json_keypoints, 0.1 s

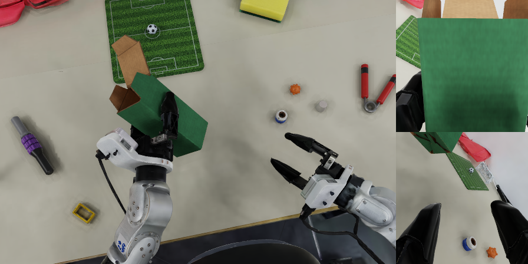R 255 -153 88, 74 65 -13, 54 -47 70, 49. L 361 53 128, 98 -19 -2, -12 -70 70, 64. Camera 103 28 672, 34 -7 -94, -20 -98 0
{"right": {"points": [165.3, -231.0, 104.5, 236.0, -136.3, 64.0, 273.4, -169.0, 112.6]}, "left": {"points": [243.4, 75.1, 129.9, 356.2, 23.2, 157.4, 366.4, 82.1, 98.3]}}

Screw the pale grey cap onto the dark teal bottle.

{"right": {"points": [179.1, -258.6, 109.0, 248.6, -165.5, 62.8, 291.5, -204.4, 102.2]}, "left": {"points": [260.1, 74.8, 119.9, 374.4, 36.1, 137.7, 381.9, 72.0, 114.6]}}
